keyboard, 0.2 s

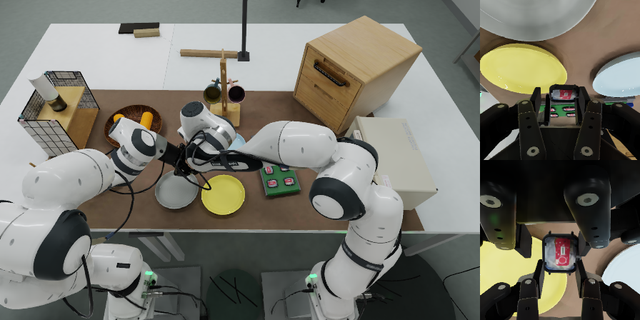R -132 924 550, 1 100 -1, -1 1 100, 37. L -166 919 544, 65 76 1, -3 1 100, 49. Camera 1037, 1 85 53, 100 -2 0

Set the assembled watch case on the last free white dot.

R> d23 w5 x37 L> a4 r1 x1
